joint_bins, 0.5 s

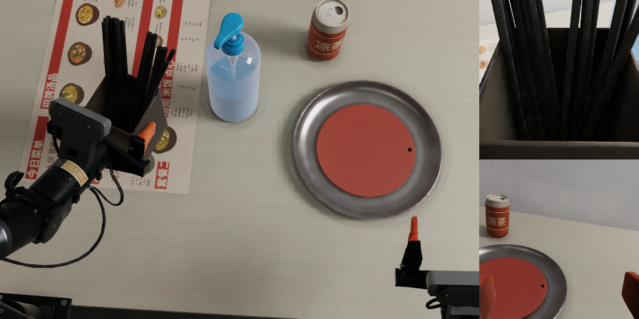R joints -6 2 0 -8 16 -1, 182 -303 195, 99 2 -15, 5 -98 18, 100. L joints -21 81 -18 2 -31 -3, 322 184 136, 84 -31 -44, -35 -94 0, 85. Camera -11 -29 941, 33 3 -94, 9 -100 0

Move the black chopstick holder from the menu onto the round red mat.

128 128 128 128 128 128 255 99 83 140 119 158 134 176
